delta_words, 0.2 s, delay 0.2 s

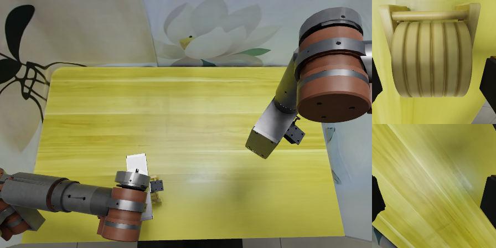R 189 473 132, 12 99 -11, -61 -1 -80, 72. L -101 670 26, -9 100 -2, 17 -1 -99, 72. Camera 771, 3 95 31, 100 -3 0

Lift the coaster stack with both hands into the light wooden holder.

R left 1 down 2 away 2 tipaway 0 L right 2 up 51 away 2 tipaway 0 close 1
